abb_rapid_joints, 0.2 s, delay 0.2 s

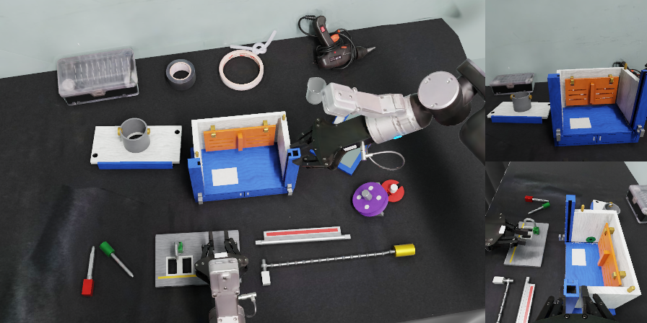R joints 68 40 -77 -62 46 0 65, 510 -94 171, 2 84 -54, 100 -3 0, 18. L joints -2 25 64 -110 -24 6 64, 406 66 86, 97 -1 -25, -2 -100 -1, 16. Camera 88 58 1110, 41 -6 -91, -14 -99 0
T_ROB_R: MoveAbsJ [67.8,40.2,-77.4,-61.7,45.6,0.3,65.3], vmax, fine, tool0;
T_ROB_R: g_MoveTo 18.0;
T_ROB_L: MoveAbsJ [-1.8,24.9,63.8,-110.2,-24.3,6.5,64.0], vmax, fine, tool0;
T_ROB_L: g_MoveTo 15.8;

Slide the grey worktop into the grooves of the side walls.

T_ROB_R: g_MoveTo 10.2;
T_ROB_L: MoveAbsJ [6.6,34.8,55.4,-123.0,-33.2,14.1,60.2], vmax, fine, tool0;
T_ROB_L: g_MoveTo 16.1;
